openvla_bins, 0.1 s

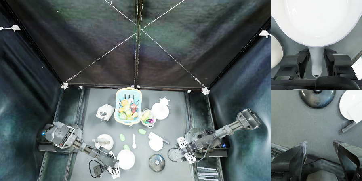R 272 397 1045, -29 52 80, -39 -83 40, 49. L -141 483 1070, -9 46 88, 39 83 -39, 25. Camera 1243, 3 -45 -89

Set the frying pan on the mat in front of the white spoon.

128 128 128 128 128 128 206 134 127 129 128 128 128 0
